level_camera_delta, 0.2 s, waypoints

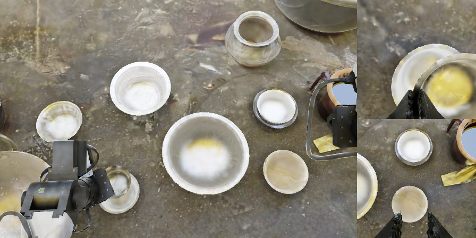R 297 517 232, -2 87 49, 100 1 4, 26. L -189 733 153, 6 96 27, 91 -17 38, 8. Camera 825, 0 91 42, 100 0 0

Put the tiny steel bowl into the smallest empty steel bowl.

R500500500500500500501 L503502497506502497492
